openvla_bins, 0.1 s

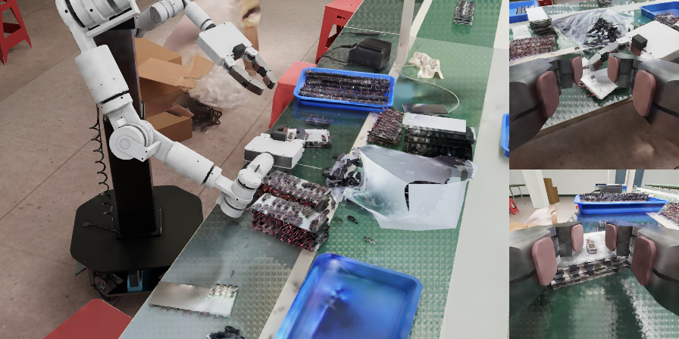R 127 -129 2118, 32 -34 88, 94 21 -26, 40. L 40 -275 2112, 67 71 -22, -67 44 -59, 48. Base. Camera 1131, 0 -83 -56

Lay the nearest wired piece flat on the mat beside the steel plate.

129 127 127 129 129 128 101 128 128 128 128 128 128 115 128 128 128
